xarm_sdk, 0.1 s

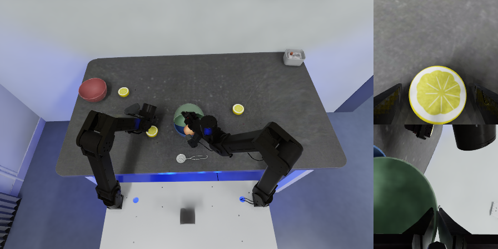R 339 9 165, 76 62 -21, -3 35 94, 4. L 404 257 20, 58 42 -70, 59 -81 0, 78. Camera -163 -17 920, 51 2 -86, -1 -100 -2
right.set_servo_cartesian([338.7, 9.3, 164.6, 102.7, 16.3, 133.0])
right.set_gripper_position(43)
left.set_servo_cartesian([404.3, 256.7, 19.7, 179.6, -45.5, 36.2])
left.set_gripper_position(759)

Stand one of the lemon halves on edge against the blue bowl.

right.set_servo_cartesian([338.9, 8.9, 163.1, 103.0, 16.3, 133.1])
right.set_gripper_position(0)
left.set_servo_cartesian([404.3, 256.6, 19.6, 179.7, -45.5, 36.1])
left.set_gripper_position(736)
